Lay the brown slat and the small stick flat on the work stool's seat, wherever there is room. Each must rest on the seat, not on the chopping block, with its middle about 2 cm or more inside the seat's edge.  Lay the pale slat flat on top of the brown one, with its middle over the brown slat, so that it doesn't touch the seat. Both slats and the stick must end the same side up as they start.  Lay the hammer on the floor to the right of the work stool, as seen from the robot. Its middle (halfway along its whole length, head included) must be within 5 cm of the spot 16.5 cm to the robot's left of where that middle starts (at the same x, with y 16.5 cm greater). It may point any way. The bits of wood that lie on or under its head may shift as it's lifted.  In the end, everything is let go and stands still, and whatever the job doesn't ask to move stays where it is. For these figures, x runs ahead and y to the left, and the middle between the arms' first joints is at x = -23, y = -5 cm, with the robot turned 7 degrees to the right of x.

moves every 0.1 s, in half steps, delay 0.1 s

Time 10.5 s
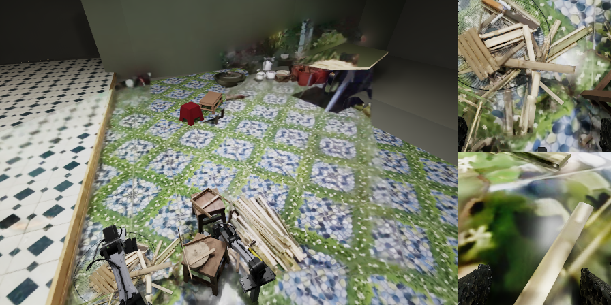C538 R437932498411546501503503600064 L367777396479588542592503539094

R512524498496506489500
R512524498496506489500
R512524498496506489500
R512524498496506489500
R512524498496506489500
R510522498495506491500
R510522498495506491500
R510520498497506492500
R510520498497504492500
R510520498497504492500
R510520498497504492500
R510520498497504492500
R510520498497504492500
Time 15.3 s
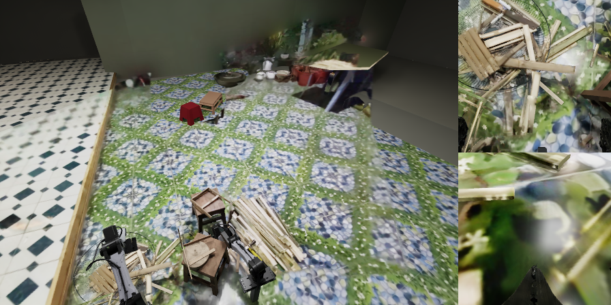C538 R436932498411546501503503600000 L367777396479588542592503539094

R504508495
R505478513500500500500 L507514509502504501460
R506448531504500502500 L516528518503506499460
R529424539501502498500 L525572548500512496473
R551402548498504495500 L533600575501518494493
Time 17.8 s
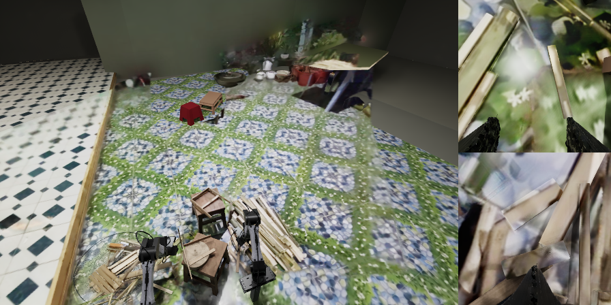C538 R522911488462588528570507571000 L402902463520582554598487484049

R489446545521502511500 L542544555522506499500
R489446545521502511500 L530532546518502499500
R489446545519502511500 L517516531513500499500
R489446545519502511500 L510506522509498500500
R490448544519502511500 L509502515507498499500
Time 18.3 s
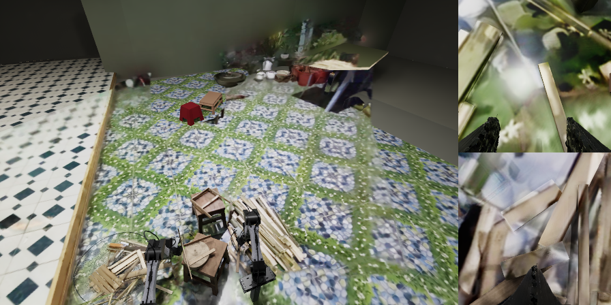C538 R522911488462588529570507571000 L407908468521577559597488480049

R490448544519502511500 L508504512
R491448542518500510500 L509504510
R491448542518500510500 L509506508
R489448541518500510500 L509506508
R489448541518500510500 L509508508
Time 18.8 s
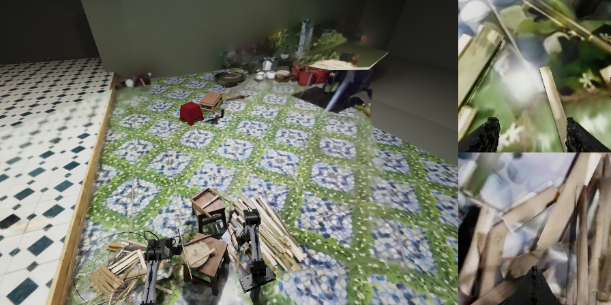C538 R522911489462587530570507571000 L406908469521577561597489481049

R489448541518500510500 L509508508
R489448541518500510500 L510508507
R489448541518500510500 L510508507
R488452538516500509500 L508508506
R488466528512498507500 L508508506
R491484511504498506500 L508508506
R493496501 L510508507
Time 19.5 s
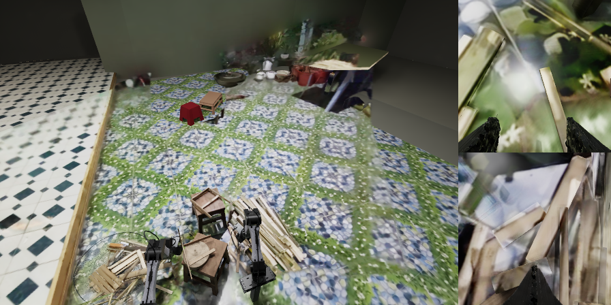C538 R521905494460584537571503571000 L406908469521577561597489481049

R494498499 L510508507
R496498500 L508508506
R496498500 L510508507
R496498500 L508508506
R496498500 L510508507
R496498500 L508508506
L508508506
L510508507
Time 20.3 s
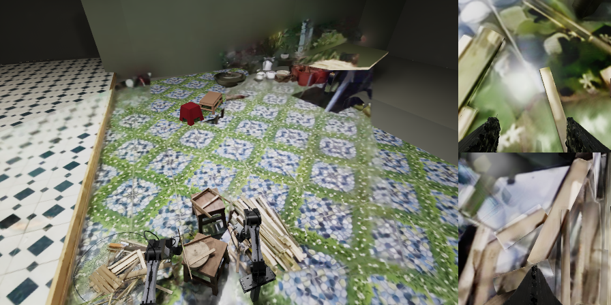C538 R521904494458583536570504571000 L406908469521577561597489481049

L508508506
L508508506
L510508507
L521528516504498502505
L533548525507496503505
L547570527509490508500
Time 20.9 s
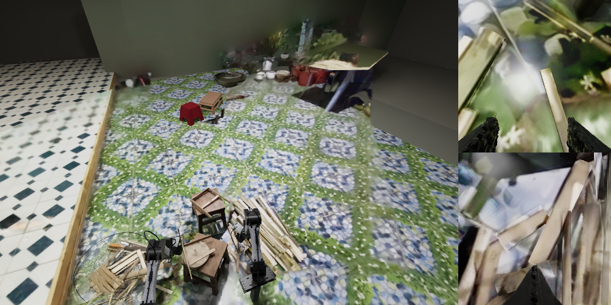C538 R520904494458583536570505571000 L408910471520576562598490481053

L554580521508484512500
L543566516507484509500
L533552519508480512500
L521538522509476515500
L515532522509476515500
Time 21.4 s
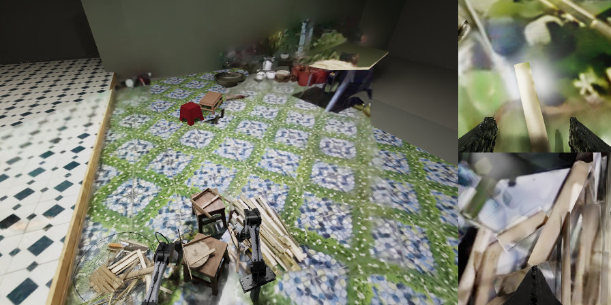C538 R520904494458583536570505571000 L417923473510576564599498487053

L511534516507484509500
L502536510504488506500
L493536506504490502500
L494534504502492501500
L495532502
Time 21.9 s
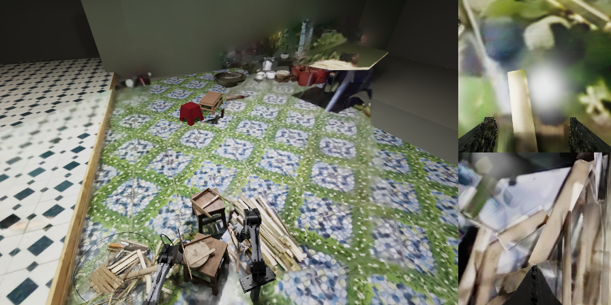C538 R520904494458583536570505571000 L419928475503575566600502492053

L497530503
L497526501
L493522495
L490520489495498502500
L489520486495498502500
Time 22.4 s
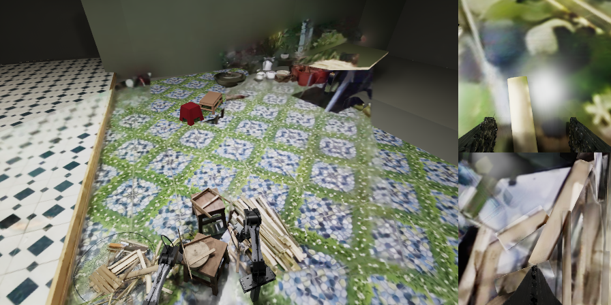C538 R520904494458583536570505571000 L419929477503574567600502493053

L492520488495498502500
L495520487
L495520487
L495520487
L495520487
L495520487
L497520488
L495520487
L497518488
L497518488
L497518488
L497518486
L498512495497500501460
L500506500500500500460
L502506501500502500466
L503506497499502497484
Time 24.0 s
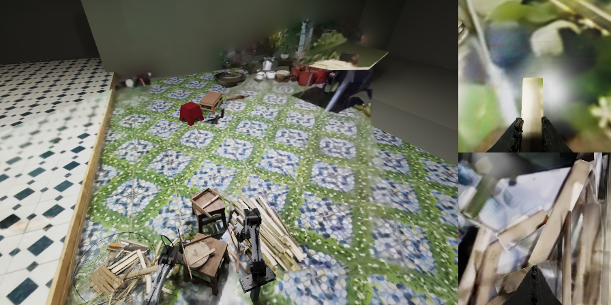C538 R520904494458583536570505571000 L419929477501573568600504494015

L503506497499502497486
L503506497499502497486
L503506497499502497486
L503506497
L503506497
L503506497
L504506495
L504506495
L504506495
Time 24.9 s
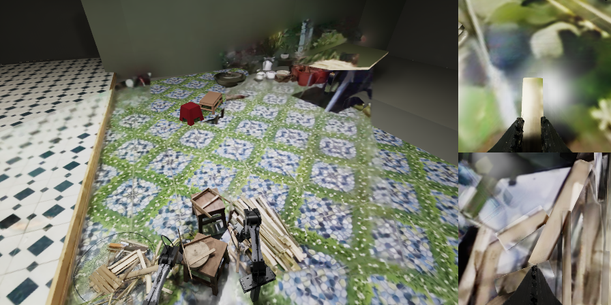C538 R520904494458583536570505571000 L419929478501573568600504494014

L504506495
L502506494
L494454513506506496490
L486402531514510493490
L460364526519516486490
L440324533523520482490
L438286528522514484490
L449262517521510487490
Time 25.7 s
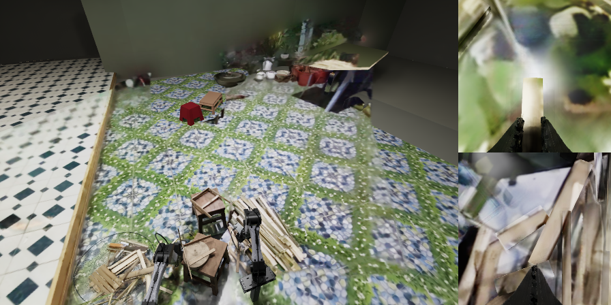C538 R520904494458583536570505571000 L408920471509577563600495492014

L461258490519500497490
L462272466515492505490
L465302430509486504490
L459324408507480503490
L472334394506474502490
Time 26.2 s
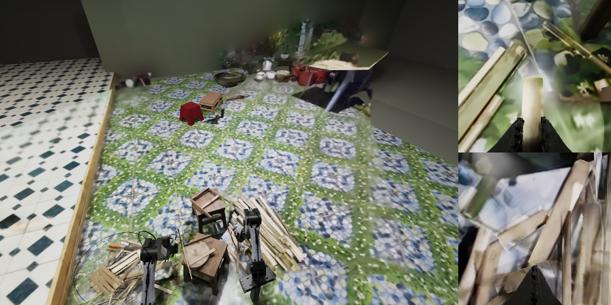C538 R520904494458583536570505571000 L401887461509575566600493495014

L491336391507472503490
L516336393510468507490
L534340392510464511490
L558350392509460510490
L563362390505456509490
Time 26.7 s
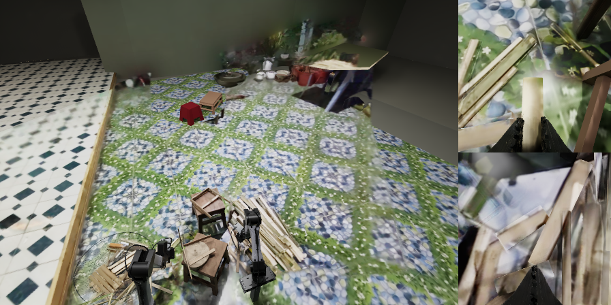C538 R520904494458583536570505571000 L404858437497574567599496509014

L580370411507454505490
L590380423506452502490
L605420458499456506490
L612442492498458510490
L615466522498462510490
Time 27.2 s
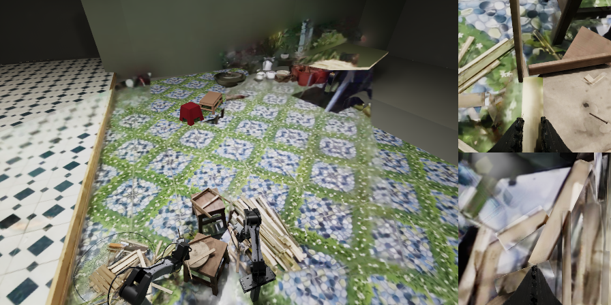C538 R520904494458583536570505571000 L436835427487572568597496523014

L613484532497466512490
L612484542500470511490
L618478554505476509490
L618484560505480509490
L614494558504482511490
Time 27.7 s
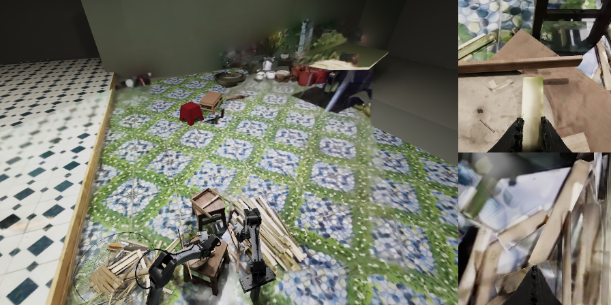C538 R520904494458583536570505571000 L466836438479574563594499533014

L598510556503484512490
L582524551505486513490
L536550548503482514490
L502570551503480514490
L476584535503480512490
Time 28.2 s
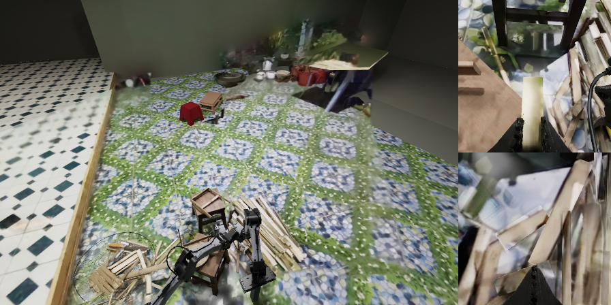C538 R520904494458583536570505571000 L491848455476574563592497539014

L472584525505482509490
L469556517508486508490
L480530515512490503490
L492500508511494505490
L490502493503498508490
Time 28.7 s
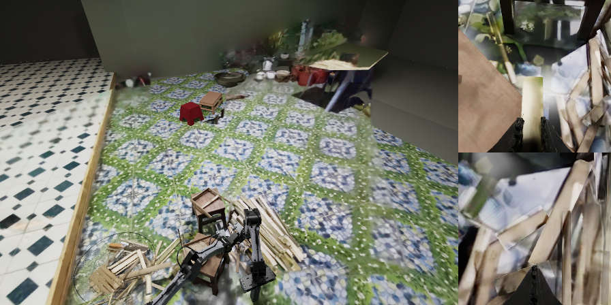C538 R520904494458583536570505571000 L488863456470574560590501544014

L489502491500498509490
L488502493500498509490
L486502492500498509490
L487500494500498509490
L487500494500498509490
L487500494503498508490
L487500494503498508490
L487502494500498509490
L485502494500498509490
L488502493500498509490
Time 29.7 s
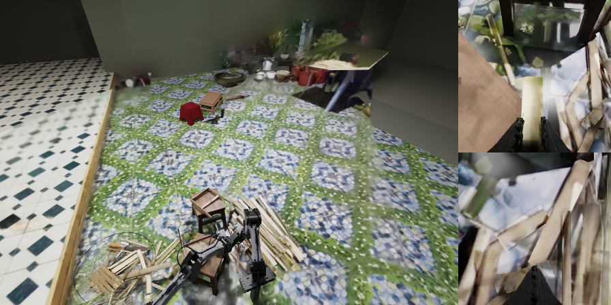C538 R520904494458583536570505571000 L488863456469574560590501544014

L488500493501498507490
L487500494501498507490
L487500494501498507490
L486502492500498509490
L491500496499498506522
L496498500501500503522
L498498504502500501518
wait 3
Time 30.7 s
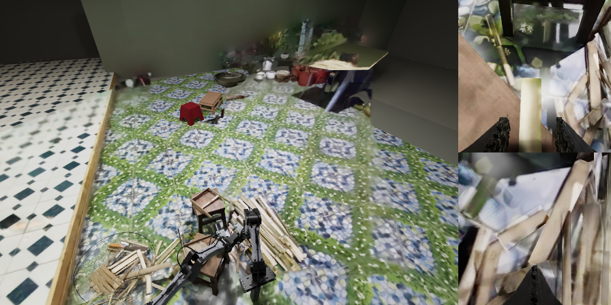C538 R520904494458583536570505571000 L488863457470574560590501544035

hold
R500500500502500501540 L500464500502500501500
R500500500502500501540 L501428503503500497500
R500500500500500500540 L493392497
R500500500500500500520 L482358490502496494500
R500500500502500501513 L448334473500488489500
L417316460501480483500
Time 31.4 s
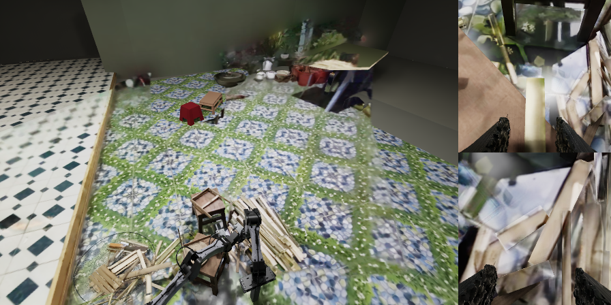C538 R520904494458583536570505571058 L487859455469575559590502544035

L376334444501472477500
L352366438501466472500
L343408434503462468500
L354434439506462466500
R503508482496510498500 L362450440511464464500
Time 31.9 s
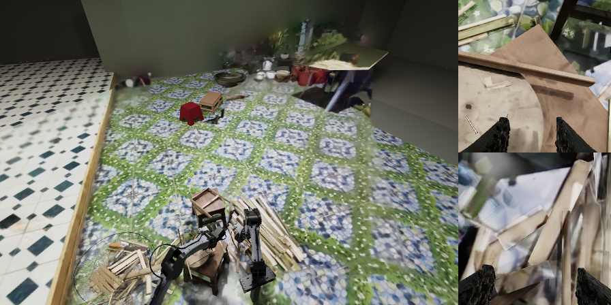C538 R520904494458583536570505571059 L460839442466582547581500559035

R505516463492520499500 L367456440514464463500
R510534426483540499500 L370466443517464461500
R513542405478556499500 L371478446519464462500
R510548397478564499500 L378506449517468466500
R512552403481568498500 L386530451514470469500
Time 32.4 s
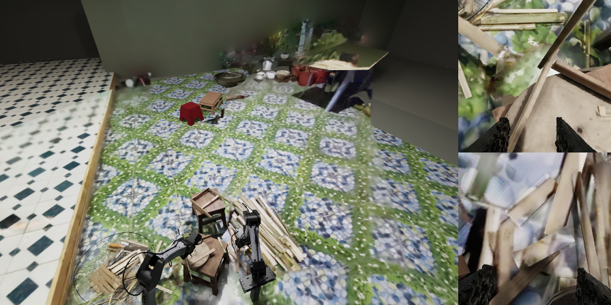C538 R524908481465587535582511556059 L428840426469587537563490577035

R514554417486564498500 L405568457507474473500
R517552427488560497500 L418594462503480477500
R513538449493548497500 L436610472504484480500
R511528465497538497500 L444618482503488484500
R509518480500526496500 L454628491503492488500
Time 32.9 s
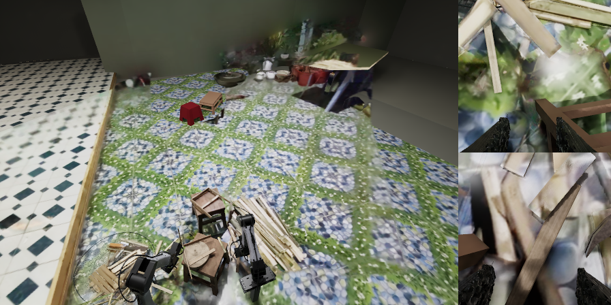C538 R526916465476590536596515525059 L406861411472593524545490589035

R511518481498516495500 L457630494504494491500
R511516481496510494500 L464620502507496494500
R510518478494504493500 L469610511508496497500
R509518475494502493500 L476586520511498500500
R509518475493500495500 L482570522513498501500
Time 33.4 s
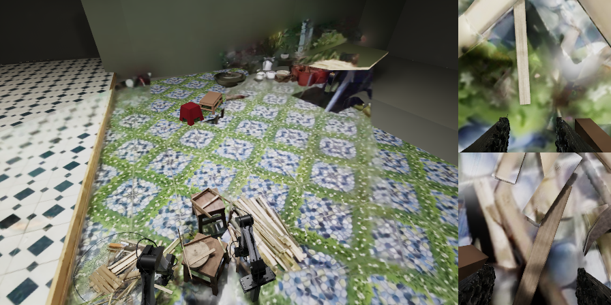C538 R526916466479590539597515517059 L397891403474596511537499593035

R509518475493500495500 L486544531514498502500
R507518475493500495500 L489528536514498502500
R507518475493500495500 L491508535514500502500
R507518475493500495500 L494496530512500503500
R507518475493500495500 L495490522509502504500
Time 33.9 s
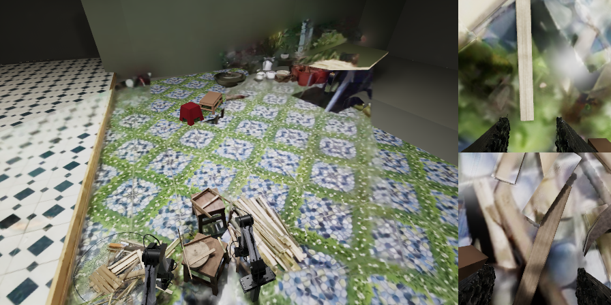C538 R526916466479590539597515517059 L395901403474596512535497593035

R507518475494500493500 L495490517507502503500
R508516477494500493500 L494490515506502502500
R505510485495500496500 L494490513
R504506491 L493490510
R504506491 L495490511
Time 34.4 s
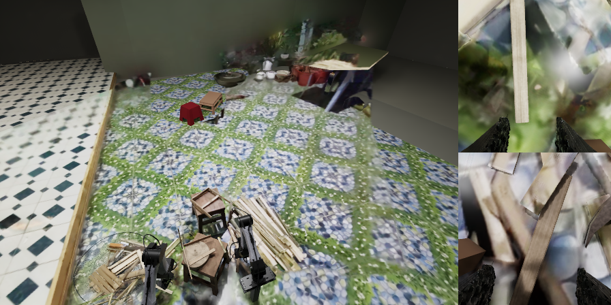C538 R527918463481591538598514516059 L395901404474596514536496593035

R504506491 L495490511
R504506491 L495490511
R504506491 L495490511
R504506491 L495490511
R503506493 L495490511
R502504494 L495490511
R502502496 L495492511
R500502496 L498492510
R500502496 L498492510
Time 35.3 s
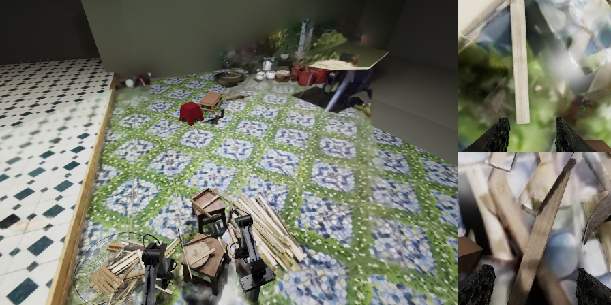C538 R527918463481591537598514516059 L394901404474595514536496593035

R500502496 L498492510
R500502496 L498492510
R502502496 L498492510
R502502496 L498492510
L498492510
L499492508
L499492508
R501508483498506499500 L499492508
R501516468496514498500 L499492508
R497530446493528495500 L499492508
R493536440496538494500 L499492508
R495524467502534496500 L499492508
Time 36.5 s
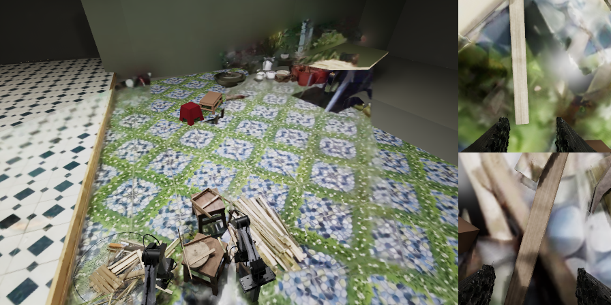C538 R527923454486593533599511510059 L394901404474595515536496593035

R495528482507534494500 L499492508
R494532499509532493500 L499492508
R487540499508530491500 L499492508
R486536503508524492500 L499494506
R496530509507522494500
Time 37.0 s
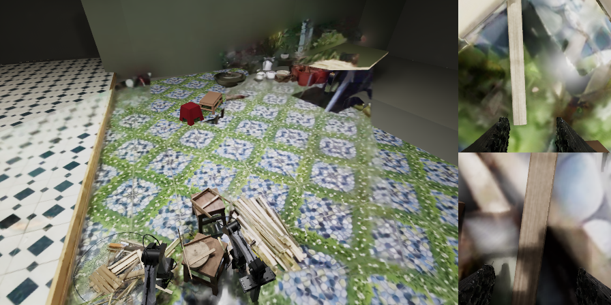C538 R525930447495594534600506496059 L394900405473595516536495593035

R508530506502518494500
R514528504501512494500
R512524503499508493500
R507522503499504493500
R506522507498504495500
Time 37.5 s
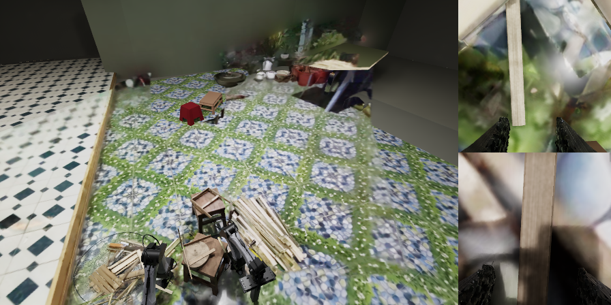C538 R524936448499593537599506489059 L394900405473595516536495593035

R506522502498502495500
R508522501498502495500
R511522496496502494500
R511522496495504496500
R509522495495504496500
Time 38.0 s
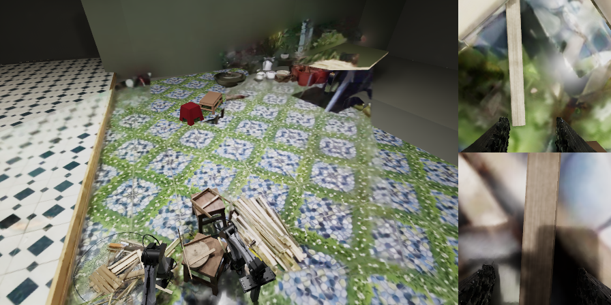C538 R524936448499592538599505490059 L394900405473595516536495593035

R508522497495504496500
R508522497495504496500
R508520497493504497500
R508520497493504497500
R508520497493504497500
R510520498493504497500
R508520497493504497500
R508520497493504497500
R511520496493504497500
R508520497493504497500
R505514498496502498460
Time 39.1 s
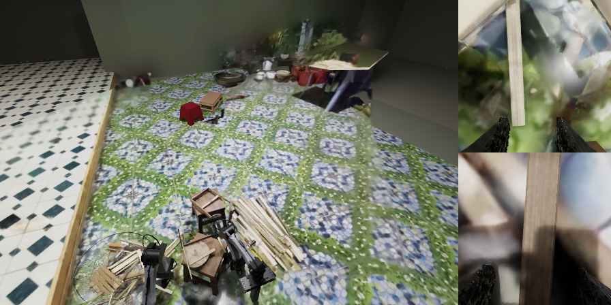C538 R524936448500592539599504490059 L394900405473595516536495593035

R500506500500500500460
R496506498499500502460
R500500500500500500479
R500500500500500500480
R500500500500500500480
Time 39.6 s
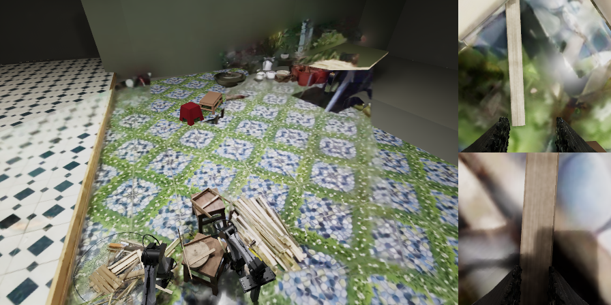C538 R525936449500592540599504490021 L394900405473595516536495593035

R500500500500500500480
R511498481501502498490
R521494461
R528492447
R529490449
R521486461504504500490
R516480468508504501490
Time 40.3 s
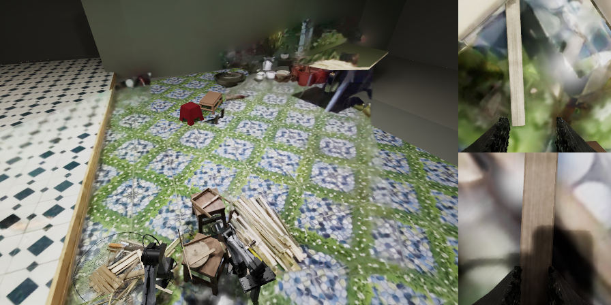C538 R529935438502593537600502490021 L394900405473595516536495593035

R512456477502510501490
R509434484496514500490
R505408493488526502490
R500396500481536503490
R506382481481538498490
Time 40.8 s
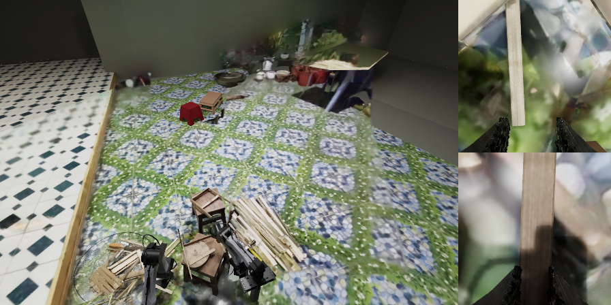C538 R530925434502593536599503485021 L394900405473595516536495593035

R517376455481538494490
R520378439486534487490
R514384437492532483490
R497390451496532483490
R489392460499532482490
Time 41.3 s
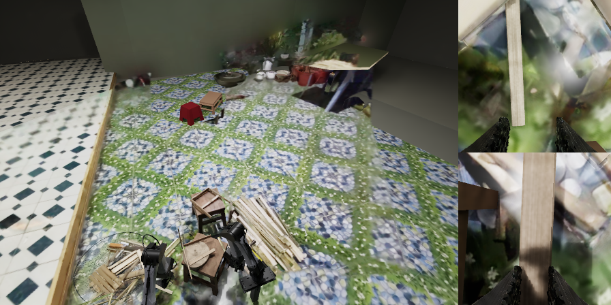C538 R520896431500593536594512468021 L394900405473595516536495593035

R491390455499532478490
R485382454500530476490
R483372443500528474490
R482364436502526470490
R477372427502516466490
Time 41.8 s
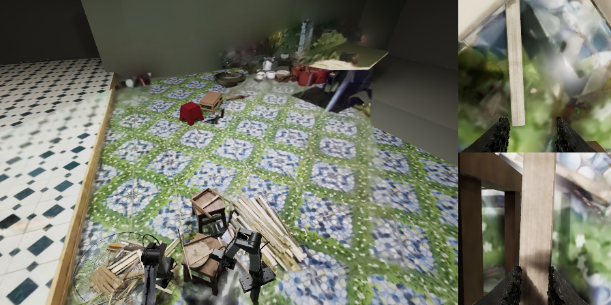C538 R506877424503593537591513460021 L394900405473595516536495593035

R474382423501510461490
R463408425496500463490
R451432427494494465490
R440478448499496478490
R426512464502500490490
